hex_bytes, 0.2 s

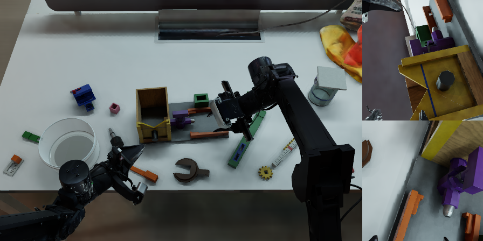R 90 765 451, -72 69 -7, -34 -26 90, 43. L -111 735 351, 67 22 71, -23 97 -7, 25. Camera 852, 0 86 51, 100 0 0

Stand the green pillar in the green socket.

7A87777AB89B6BC703806800800800800800800B6A
